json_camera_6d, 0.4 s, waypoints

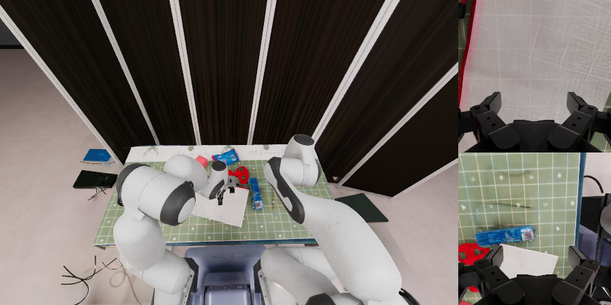R 243 166 876, -4 64 76, -1 76 -64, 85. L -53 267 1101, -2 63 78, 4 78 -63, 85. Camera 1080, 2 -63 -78
{"right": {"position": [0.243, 0.166, 0.876], "rotation": [0.999, 0.032, 0.029, -0.006, 0.765, -0.645], "gripper": 0.085}, "left": {"position": [-0.053, 0.267, 1.101], "rotation": [0.999, -0.022, 0.040, 0.042, 0.777, -0.628], "gripper": 0.085}}

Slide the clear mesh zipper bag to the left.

{"right": {"position": [0.243, 0.166, 0.876], "rotation": [0.999, 0.032, 0.029, -0.006, 0.765, -0.645], "gripper": 0.085}, "left": {"position": [-0.053, 0.288, 1.127], "rotation": [0.999, -0.023, 0.039, 0.043, 0.778, -0.627], "gripper": 0.085}}
